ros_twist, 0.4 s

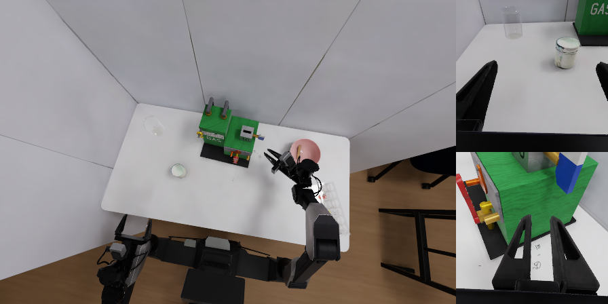R 483 -155 157, 58 78 -24, 81 -58 4, 17. L 124 330 165, 100 -2 -2, -2 -100 -2, 98. Camera 235 -16 952, 27 4 -96, 16 -99 0

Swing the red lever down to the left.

right_twist: {linear: {x: -0.097, y: 0.018, z: -0.031}, angular: {x: -0.06, y: 0.17, z: -0.63}}
right_gripper: {position: 0.003}
left_twist: {linear: {x: 0.000, y: 0.000, z: 0.000}, angular: {x: 0.00, y: 0.00, z: 0.00}}
left_gripper: {position: 0.098}
